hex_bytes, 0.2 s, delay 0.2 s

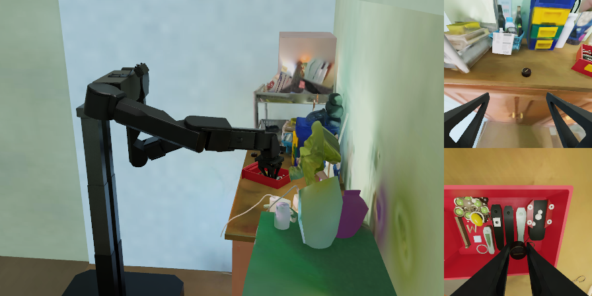R 198 734 1661, 14 99 9, 75 -5 -66, 27. L 51 720 2008, 93 35 -8, -8 -2 -100, 99. Camera 761, 0 34 94, 100 0 0

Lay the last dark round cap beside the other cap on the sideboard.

83A8197367FF7F07E7D4680080080080080080001C
